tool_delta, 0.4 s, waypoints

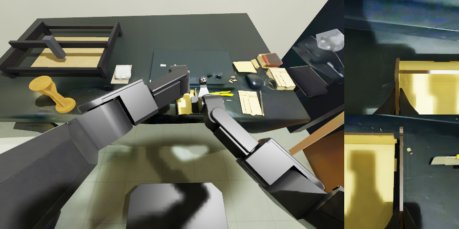R 123 522 371, -6 82 57, 100 0 10, 2. L 23 528 415, -1 99 13, 100 0 8, 2. Base. Camera 546, 0 86 52, 100 0 0

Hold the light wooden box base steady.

R500498505499501501498 L499498504500498498498 B500500500
